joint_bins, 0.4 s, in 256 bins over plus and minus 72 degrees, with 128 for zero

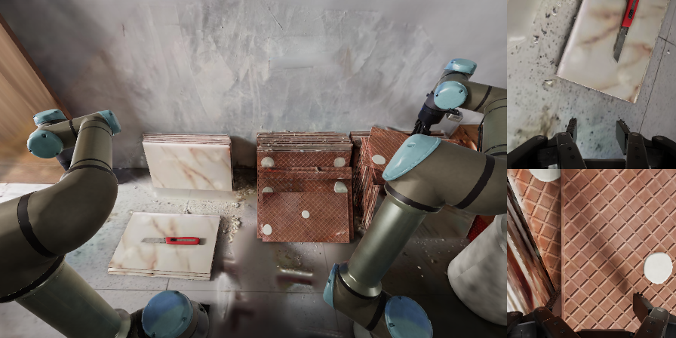R joints 57 -66 68 -89 -90 -99, 619 -548 268, -5 4 -100, -92 40 6, 84. L joints 120 -75 87 -85 -87 -78, 371 691 218, -28 -9 -96, -91 -29 29, 49. Camera -128 58 930, 67 4 -74, 4 -100 -3

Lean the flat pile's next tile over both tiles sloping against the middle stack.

130 123 135 126 126 121 245 128 128 128 128 128 128 144
